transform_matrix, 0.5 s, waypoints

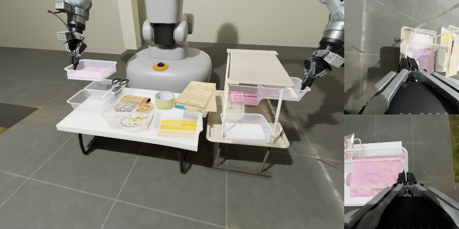R 447 -287 157, 50 0 -87, -2 -100 -1, 3. L 384 634 117, 40 -32 -86, 6 -93 37, 2. Camera 1086 309 450, -79 -20 -58, -24 97 -1
right matrix: 0.866 -0.017 0.500 0.447 -0.021 -1.000 0.002 -0.287 0.500 -0.013 -0.866 0.157; gripper: 0.003
left matrix: 0.913 0.057 0.405 0.384 0.200 -0.925 -0.322 0.634 0.356 0.375 -0.856 0.117; gripper: 0.002

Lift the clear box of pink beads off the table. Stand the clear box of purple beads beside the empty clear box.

right matrix: 0.864 -0.018 0.503 0.443 -0.023 -1.000 0.004 -0.288 0.503 -0.015 -0.864 0.158; gripper: 0.000
left gripper: 0.000
